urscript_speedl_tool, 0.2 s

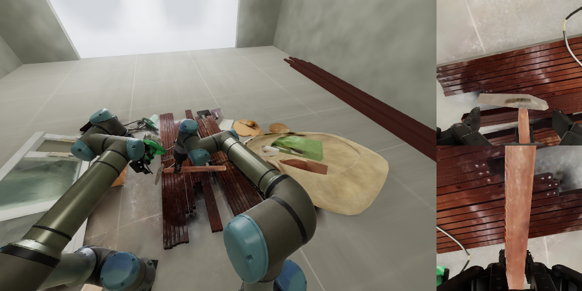R -223 722 529, -34 94 -3, 8 -1 -100, 24. L -334 656 503, 34 94 -1, -3 2 100, 88. Camera 979, 0 71 70, 100 0 0

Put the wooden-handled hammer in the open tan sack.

speedl(in_tool([0.208, -0.037, -0.080, 0.00, 0.00, 0.00]), a=5) # right
rq_move(254) # right
speedl(in_tool([0.217, -0.104, -0.036, 0.11, 0.01, 0.35]), a=5) # left
rq_move(0) # left
